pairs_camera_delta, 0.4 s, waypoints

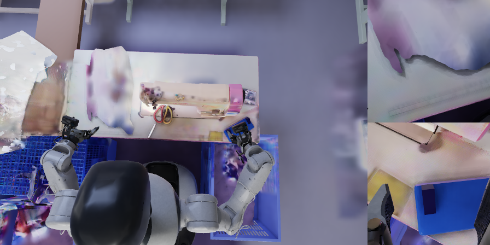R 279 36 1123, -30 -59 75, 92 -40 6, 78. L -508 1 1083, 23 -69 69, 95 31 0, 121. Camera 1245, 0 -14 -99

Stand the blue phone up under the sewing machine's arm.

R: position x=-2 y=+12 z=+37 rotation rx=-11.4 ry=+5.1 rz=-6.6 grip=-32
